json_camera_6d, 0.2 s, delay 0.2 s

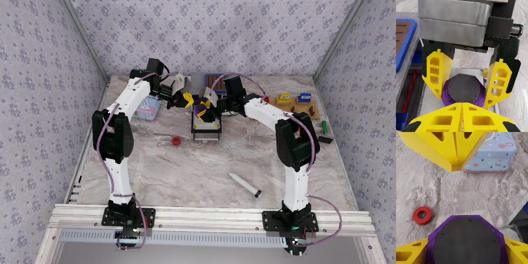R 13 -92 949, -84 13 53, 20 -83 52, 52. L -30 -123 901, 88 25 40, 1 84 -55, 0. Camera 906, -2 -53 -85
{"right": {"position": [0.013, -0.092, 0.949], "rotation": [-0.511, -0.537, -0.671, 0.197, -0.833, 0.517], "gripper": 0.052}, "left": {"position": [-0.030, -0.123, 0.901], "rotation": [0.476, -0.482, -0.736, 0.006, 0.838, -0.546], "gripper": 0.000}}

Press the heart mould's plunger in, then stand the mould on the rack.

{"right": {"position": [0.013, -0.092, 0.949], "rotation": [-0.511, -0.537, -0.671, 0.196, -0.833, 0.517], "gripper": 0.040}, "left": {"position": [-0.005, -0.117, 0.915], "rotation": [0.482, -0.454, -0.749, 0.005, 0.857, -0.516], "gripper": 0.000}}
